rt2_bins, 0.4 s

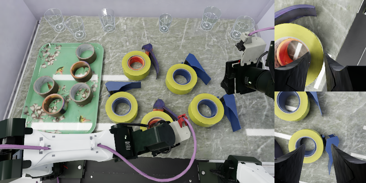R 281 -291 185, 64 18 -75, 27 -96 0, 50. L 103 -82 70, 27 -65 -71, -93 -38 0, 28. Camera -1 2 731, 40 3 -92, 3 -100 -2

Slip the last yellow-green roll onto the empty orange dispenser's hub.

0 128 128 128 128 128 128 107 128 127 131 127 127 128 120
